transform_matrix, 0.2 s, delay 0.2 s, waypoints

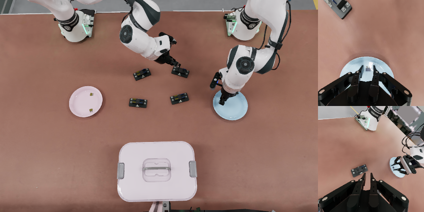R 315 95 146, -12 60 -79, 68 63 37, 18. L 459 346 19, 0 2 -100, -88 47 1, 35. Camera 869 28 1034, -35 -3 -94, -1 100 -2
right matrix: -0.720 0.683 -0.121 0.315 0.494 0.627 0.602 0.095 0.487 0.374 -0.789 0.146; gripper: 0.018
left matrix: -0.468 -0.884 0.001 0.459 -0.883 0.468 0.018 0.346 -0.016 0.008 -1.000 0.019; gripper: 0.035

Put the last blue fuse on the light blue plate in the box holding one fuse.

right matrix: -0.723 0.679 -0.125 0.315 0.489 0.632 0.602 0.094 0.488 0.374 -0.789 0.147
left matrix: -0.462 -0.887 -0.006 0.458 -0.887 0.462 -0.002 0.346 0.005 0.005 -1.000 0.016
